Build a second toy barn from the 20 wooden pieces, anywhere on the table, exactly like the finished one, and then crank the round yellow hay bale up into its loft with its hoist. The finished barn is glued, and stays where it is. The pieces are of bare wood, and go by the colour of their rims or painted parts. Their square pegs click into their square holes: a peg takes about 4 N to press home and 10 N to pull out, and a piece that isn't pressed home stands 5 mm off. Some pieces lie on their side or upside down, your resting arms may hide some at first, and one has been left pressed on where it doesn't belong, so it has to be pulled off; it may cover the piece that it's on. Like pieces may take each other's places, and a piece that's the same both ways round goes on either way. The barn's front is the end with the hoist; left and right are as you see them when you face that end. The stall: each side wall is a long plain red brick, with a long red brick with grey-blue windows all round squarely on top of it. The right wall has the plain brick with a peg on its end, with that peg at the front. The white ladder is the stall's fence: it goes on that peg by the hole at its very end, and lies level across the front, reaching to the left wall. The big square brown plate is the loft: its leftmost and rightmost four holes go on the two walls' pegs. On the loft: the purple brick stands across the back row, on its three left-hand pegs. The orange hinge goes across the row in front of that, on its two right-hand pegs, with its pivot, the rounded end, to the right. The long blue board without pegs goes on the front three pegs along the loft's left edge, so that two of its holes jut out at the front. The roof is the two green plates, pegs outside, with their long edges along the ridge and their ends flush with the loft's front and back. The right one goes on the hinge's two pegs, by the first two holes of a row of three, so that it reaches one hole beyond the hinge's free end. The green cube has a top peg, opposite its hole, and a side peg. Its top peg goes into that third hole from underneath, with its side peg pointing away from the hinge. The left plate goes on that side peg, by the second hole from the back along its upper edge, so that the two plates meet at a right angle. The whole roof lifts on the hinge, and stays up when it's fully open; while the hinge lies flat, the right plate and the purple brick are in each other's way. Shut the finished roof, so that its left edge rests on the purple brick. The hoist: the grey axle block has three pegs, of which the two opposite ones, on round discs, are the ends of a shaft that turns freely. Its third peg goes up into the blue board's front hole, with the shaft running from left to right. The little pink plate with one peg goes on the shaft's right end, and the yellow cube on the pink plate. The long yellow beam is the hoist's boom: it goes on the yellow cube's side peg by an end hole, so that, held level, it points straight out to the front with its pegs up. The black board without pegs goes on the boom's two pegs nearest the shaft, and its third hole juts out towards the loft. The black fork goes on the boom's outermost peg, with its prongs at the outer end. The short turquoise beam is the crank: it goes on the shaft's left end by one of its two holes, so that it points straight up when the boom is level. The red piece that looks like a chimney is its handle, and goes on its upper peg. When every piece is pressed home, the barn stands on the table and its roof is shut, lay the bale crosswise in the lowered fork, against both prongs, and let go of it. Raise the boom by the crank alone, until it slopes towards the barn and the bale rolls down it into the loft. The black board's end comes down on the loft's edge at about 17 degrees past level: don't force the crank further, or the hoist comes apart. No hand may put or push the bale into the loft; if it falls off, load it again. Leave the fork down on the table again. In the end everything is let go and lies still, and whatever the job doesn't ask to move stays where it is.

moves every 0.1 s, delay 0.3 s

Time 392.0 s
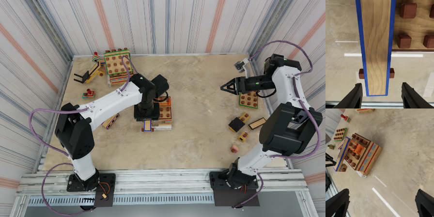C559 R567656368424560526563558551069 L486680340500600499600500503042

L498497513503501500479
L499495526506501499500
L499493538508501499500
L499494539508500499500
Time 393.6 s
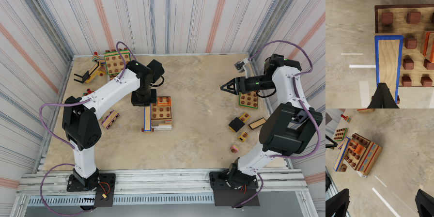C559 R567656368424560526563558551069 L482676358498600509600502502000

L504509505502499498500
L504507506502499498500
L504507505502499498500
L504507505502499498500
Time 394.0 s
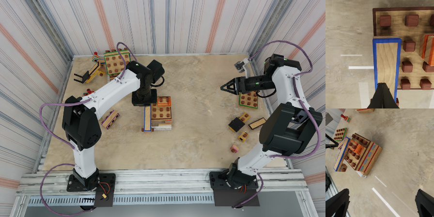C559 R567656368424560526563558551069 L483677358498600510600501501000

L504507505502499498500
L503506504
L503504504
L502501503
hold
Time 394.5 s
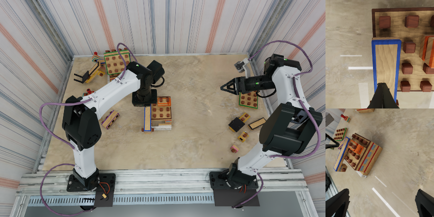C559 R567656368424560526563558551069 L483679359499599510600501501000

hold
hold
hold
hold
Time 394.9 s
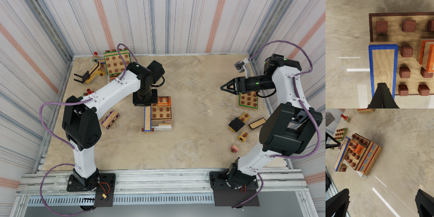C559 R567656368424560526563558551069 L484679360500599512600500501000

hold
L502502499505499502500
L504504499510499503500
L504503499510499503500
L507496499508501501500
L507494497505501498500
L506495496503502498500
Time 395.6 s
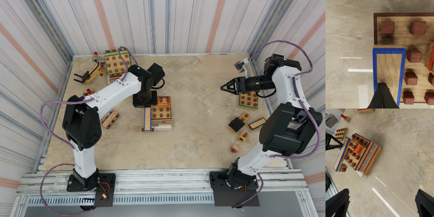C559 R567656368424560526563558551069 L482683360495599514600505504000

L506498496503502498500
L506500495
L506500495
L506499496
